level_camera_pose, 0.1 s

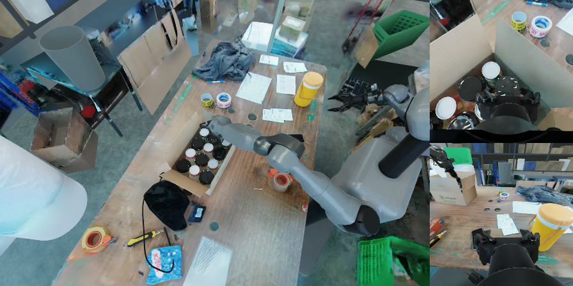R 692 956 836, -79 56 25, 29 -3 96, 89. L 0 1049 649, -12 93 36, 94 0 33, 89. Camera 1186, 0 86 51, 100 0 0
R673739459421556525529497596089 L500762412488593536594500533089

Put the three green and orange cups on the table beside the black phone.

L500764413488593536594500533089
